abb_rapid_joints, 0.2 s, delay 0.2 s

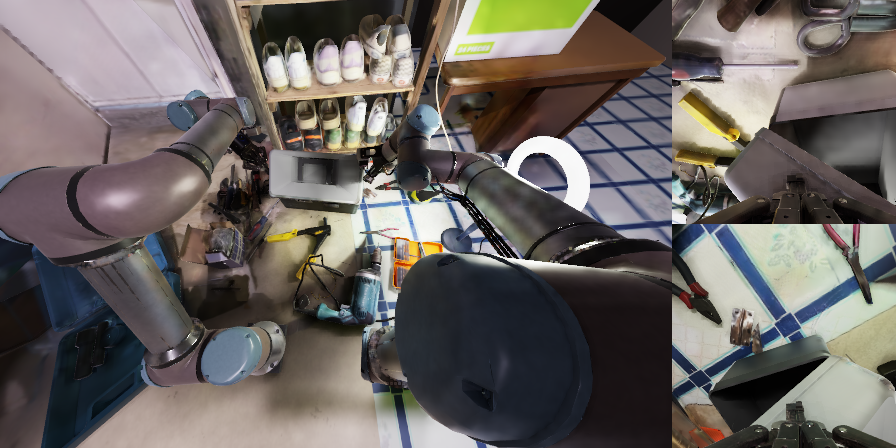R joints 85 -82 107 -127 -69 -66, 580 -81 206, 21 35 -91, -89 44 -4, 0. L joints 96 -55 68 -77 -125 124, 614 313 200, -30 -61 -73, 93 -35 -9, 0. Camera 77 -3 770, 47 5 -88, 5 -100 -3
T_ROB_R: MoveAbsJ [84.9,-81.5,107.5,-127.0,-68.9,-66.4], vmax, fine, tool0;
T_ROB_R: g_MoveTo 0.0;
T_ROB_L: MoveAbsJ [96.3,-55.3,68.5,-77.2,-124.7,124.1], vmax, fine, tool0;
T_ROB_L: g_MoveTo 0.0;

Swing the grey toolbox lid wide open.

T_ROB_R: MoveAbsJ [85.1,-90.6,121.6,-146.0,-68.7,-66.6], vmax, fine, tool0;
T_ROB_R: g_MoveTo 0.4;
T_ROB_L: MoveAbsJ [97.9,-67.5,87.3,-97.7,-128.0,127.6], vmax, fine, tool0;
